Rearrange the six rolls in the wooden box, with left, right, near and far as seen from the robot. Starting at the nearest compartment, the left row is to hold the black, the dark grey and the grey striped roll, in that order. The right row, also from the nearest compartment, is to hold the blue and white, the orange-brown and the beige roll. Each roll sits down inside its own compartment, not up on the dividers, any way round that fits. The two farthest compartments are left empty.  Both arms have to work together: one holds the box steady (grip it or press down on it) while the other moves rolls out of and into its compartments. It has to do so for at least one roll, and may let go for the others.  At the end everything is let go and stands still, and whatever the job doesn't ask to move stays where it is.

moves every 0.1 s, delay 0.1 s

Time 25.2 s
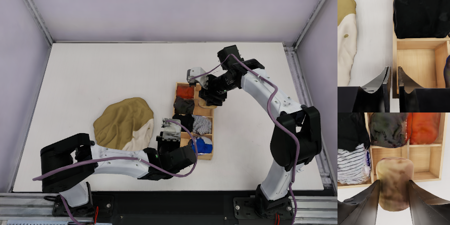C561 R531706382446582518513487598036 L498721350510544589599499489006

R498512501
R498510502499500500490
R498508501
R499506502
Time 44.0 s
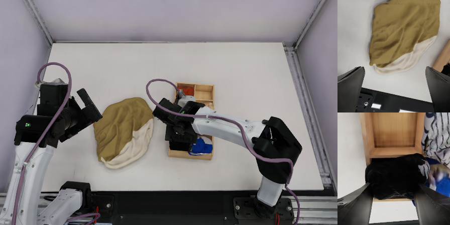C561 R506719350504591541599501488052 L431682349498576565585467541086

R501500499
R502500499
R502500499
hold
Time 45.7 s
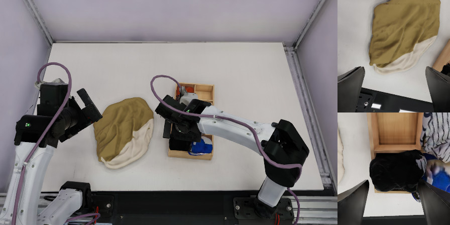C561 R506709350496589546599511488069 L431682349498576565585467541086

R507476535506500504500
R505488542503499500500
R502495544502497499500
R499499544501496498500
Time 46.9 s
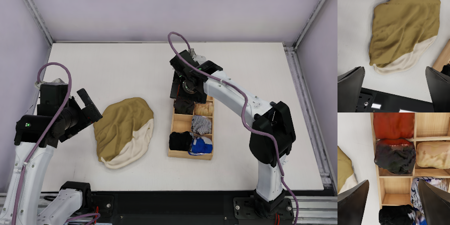C561 R512705384498587549598510486069 L431682349498576565585467541086

R496515507497497498500
R497511507498497498500
R497507506
R496505506500498500500
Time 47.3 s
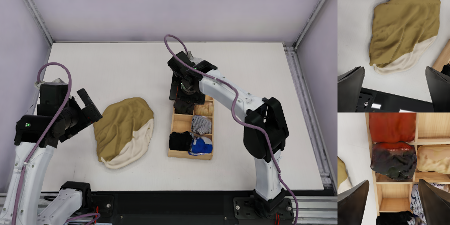C561 R512711385501589545599506487069 L431682349498576565585467541086

R496506507500498500500
R496507507
R496506507500498500500
R496502506
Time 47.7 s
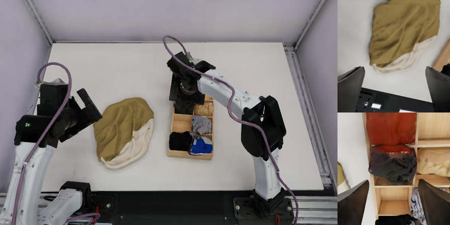C561 R512713386502590543599505487069 L431682349498576565585467541086

R495500505
R495498505
R496498504
R496498504
R496498504
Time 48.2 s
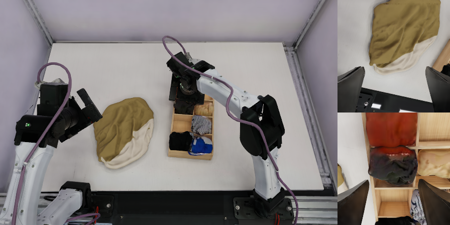C561 R512714386501590543599505487069 L431682349498576565585467541086

R497499504
R497499504
R498500502
hold
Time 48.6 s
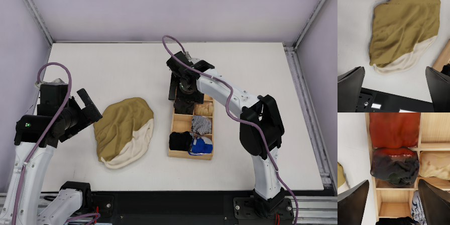C561 R511713387500590544599505489069 L431682349498576565585467541086

hold
hold
hold
hold
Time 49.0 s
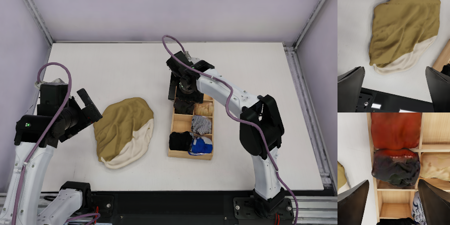C561 R511713387500590545599506489069 L431682349498576565585467541086

R501506500498501499500
R501511500498501498500
R501514500497501497500
R501513500497501498500
R501510500498501498500
R501507501
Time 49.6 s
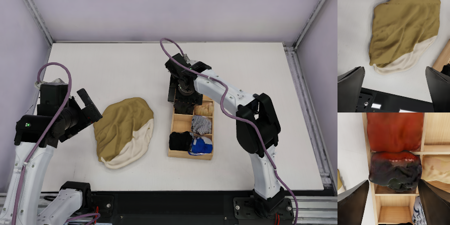C561 R511718387502591541599503489069 L431682349498576565585467541086

R501507501499501498500
R501507501
R501506501
R502502501
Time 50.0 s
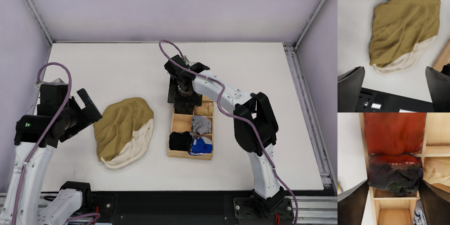C561 R511721387503592540599502488069 L431682349498576565585467541086

hold
hold
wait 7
R501500500500500499460
R501500500499500500460
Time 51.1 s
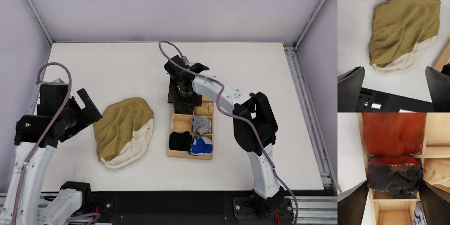C561 R511721387504591541599501488064 L431682349498576565585467541086

R500500500499500500460
R500500500499500500460
R500500499499500500460
R500501498499500500460
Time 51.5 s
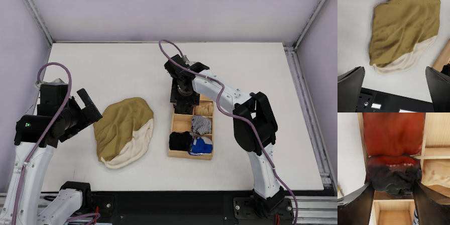C561 R511720388504591541599501488051 L431682349498576565585467541086

R501486496502500502490
R502471495506500504490
R503457494509500506490
R504444493511500508490
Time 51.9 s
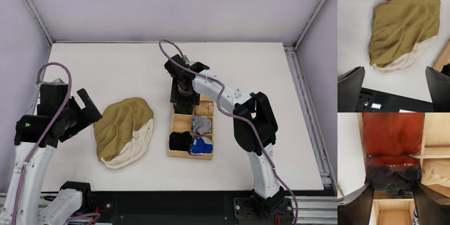C561 R511718387503591542599502488051 L431682349498576565585467541086

R504437492513500509490
R505439491513500509490
R505451477510500507490
R503461464509500507490
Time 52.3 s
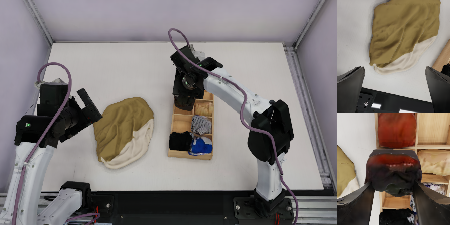C561 R512701387495585552599512489051 L431682349498576565585467541086

R500479454505500505490
R494491451503499505490
R490499457502500504490
R493503470502501503490
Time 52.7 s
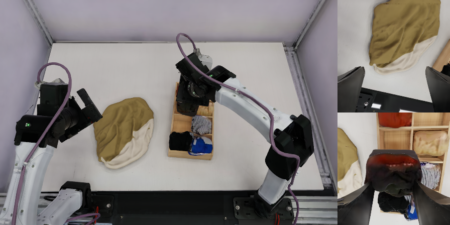C561 R513695372492583554598516490051 L431682349498576565585467541086

R494509484501502501490
R495512493500501501490
R495513497500501500490
R495516497499500499490
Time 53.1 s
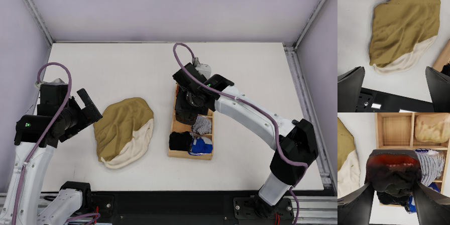C561 R512698369493584553598515489051 L431682349498576565585467541086

R494517497
R494518497498499498490
R494517497
R494516497499499499490
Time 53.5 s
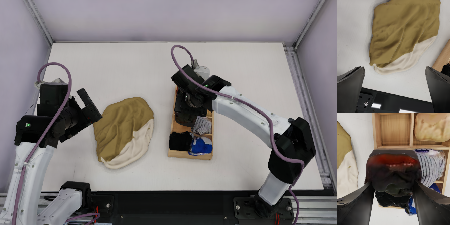C561 R512701369495585552598513488051 L431682349498576565585467541086

R494515496499499499490
R494513496
R495512496
R495510496
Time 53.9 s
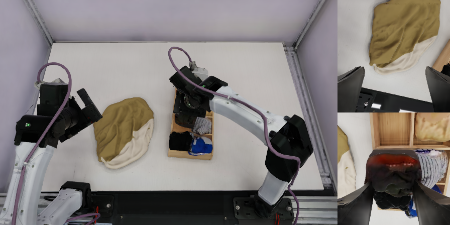C561 R512703369496586550599512488051 L431682349498576565585467541086

R496508496
R496507496
R496507496
R496505496
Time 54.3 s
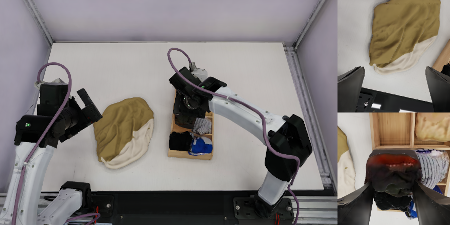C561 R511704368496586550599512488051 L431682349498576565585467541086

R497502499
hold
hold
hold
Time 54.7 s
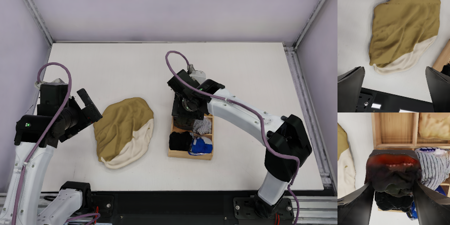C561 R510705368495586550599512489051 L431682349498576565585467541086

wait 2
R500511500497500498490
R499520501495500496490
R498527502494500495490
R498522502495500496490
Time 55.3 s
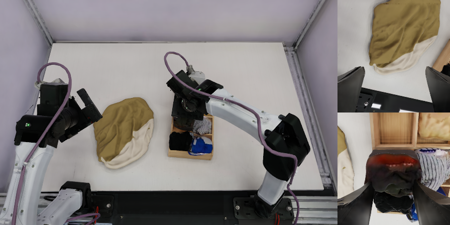C561 R510708368497587549599510488051 L431682349498576565585467541086

R497515502496500498490
R496509503498500499490
R495509503498500499490
R495509503497500499490
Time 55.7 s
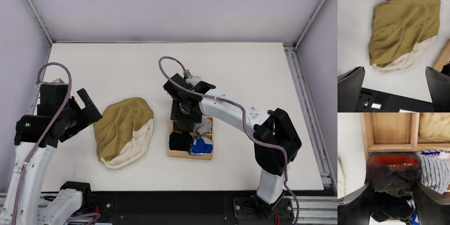C561 R510716368501590544599504488051 L431682349498576565585467541086

R495507503
R495504504498500500490
R494503504
R494503504498500500490
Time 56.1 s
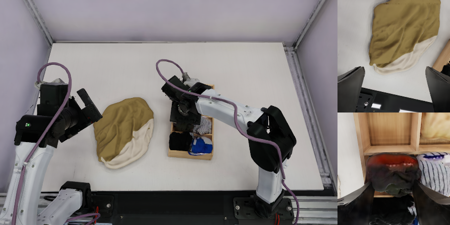C561 R510719368503591542599502488051 L431682349498576565585467541086

R494501503
R495497503
R495495503
R496495502
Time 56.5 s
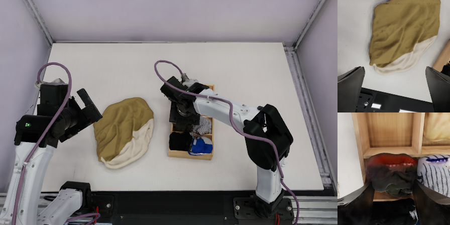C561 R510721368504591541599501488051 L431682349498576565585467541086

R496495502
R496495502
R497496501
R498498500
hold
